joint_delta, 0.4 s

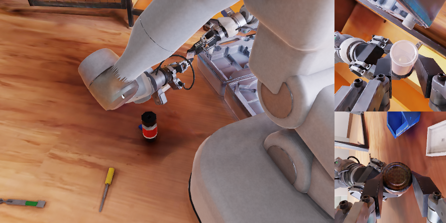R joints -2 68 -95 45 120 -21 -57, 461 26 177, -5 93 -37, 29 -34 -89, 33. L joints 44 -52 35 -60 108 17 -44, 437 45 162, 44 -88 -16, 70 45 -56, 25. Camera -350 484 867, 60 -26 -75, -40 -92 0

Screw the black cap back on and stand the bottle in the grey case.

R444563496342459536352467 L470451497616455449365475
